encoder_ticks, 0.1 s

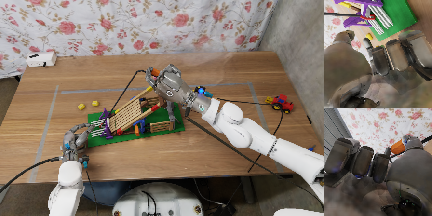R joints -29 -63 -54 -117 -107 -20 -18, 579 -22 330, 97 22 -9, 11 -75 -65, 30, tips -45 -146 239, -44 -186 241, -19 -148 138, 2 -149 134, 22 -157 126. L joints 82 10 -2 -121 -2 32 15, 516 271 79, 67 -64 -37, 39 73 -56, 22, tips -70 153 225, -69 183 225, -35 155 127, -17 158 124, 2 165 116. Camera 33 -8 896, 56 -3 -83, -6 -100 0
1722,1334,1437,714,835,1819,1843,30,-45,-146,239,-44,-186,241,-19,-148,138,2,-149,134,22,-157,126,2983,2165,2023,668,2030,2408,2215,22,-70,153,225,-69,183,225,-35,155,127,-17,158,124,2,165,116

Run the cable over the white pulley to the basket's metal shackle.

1720,1326,1441,714,840,1810,1834,0,-45,-146,239,-44,-186,241,-19,-147,138,2,-149,134,22,-157,126,2983,2165,2023,668,2030,2408,2215,23,-70,153,225,-69,182,225,-35,155,127,-17,158,124,2,165,116
